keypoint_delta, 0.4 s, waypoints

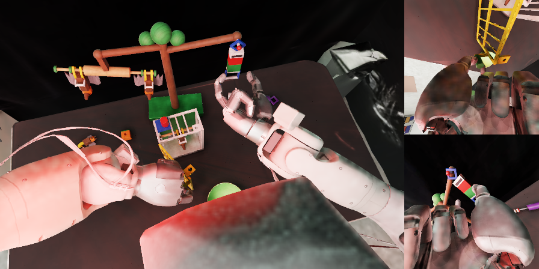R 84 498 344, -7 -25 97, 100 1 7, 50, tips -49 -67 201, -45 -125 200, -23 -78 100, -3 -80 92, 15 -86 82. L -62 639 100, 19 95 25, 98 -18 -6, 16, tips -40 88 191, -40 112 193, -19 78 98, 0 79 93, 19 85 82. Camera 806, 0 93 36, 100 0 0

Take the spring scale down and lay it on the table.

R500500500496501500505501501t500499500 L569500561474504507505498499t500500500
